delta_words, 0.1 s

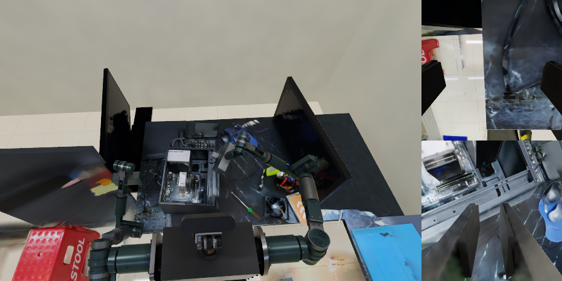R 35 1067 592, -30 90 33, 44 -18 88, 16. L -455 1257 529, 1 100 3, 100 -1 7, 80. Camera 1393, 0 83 56, 100 0 0

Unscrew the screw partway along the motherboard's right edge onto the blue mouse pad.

R left 8 down 6 near 6 tipnear 1 ccw 2 tipright 1 close 1 L right 0
